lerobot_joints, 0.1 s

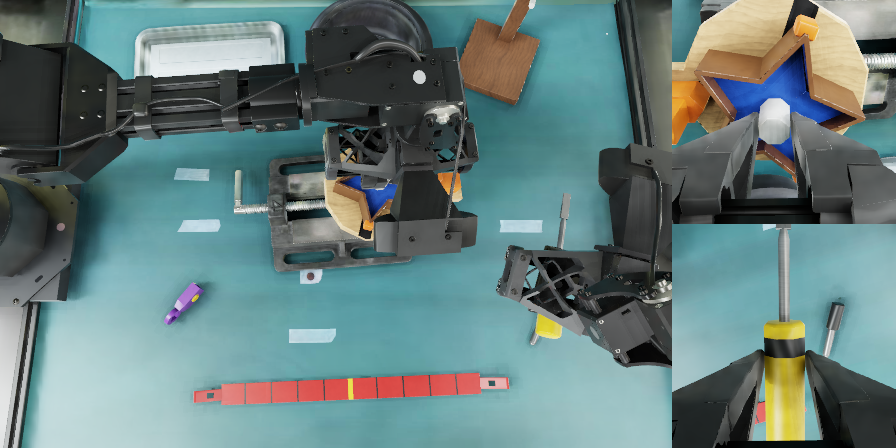R joints 26 -9 26 -10 84 133, -83 -213 176, 24 -7 -97, -27 -96 1, 22. L joints 5 40 -38 0 96 89, 44 -42 127, -1 13 -99, -8 99 13, 18. Camera -139 0 674, 23 2 -97, 0 -100 -2
{"right_j1.pos": 25.8, "right_j2.pos": -9.4, "right_j3.pos": 25.8, "right_j4.pos": -10.1, "right_j5.pos": 83.6, "right_j6.pos": 133.4, "right_grip.pos": 28, "left_j1.pos": 5.0, "left_j2.pos": 39.9, "left_j3.pos": -38.5, "left_j4.pos": 0.1, "left_j5.pos": 95.6, "left_j6.pos": 89.3, "left_grip.pos": 23}

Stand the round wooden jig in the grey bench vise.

{"right_j1.pos": 25.8, "right_j2.pos": -9.4, "right_j3.pos": 25.8, "right_j4.pos": -10.1, "right_j5.pos": 83.6, "right_j6.pos": 133.4, "right_grip.pos": 0, "left_j1.pos": 4.9, "left_j2.pos": 37.8, "left_j3.pos": -35.0, "left_j4.pos": -0.1, "left_j5.pos": 92.0, "left_j6.pos": 89.3, "left_grip.pos": 0}
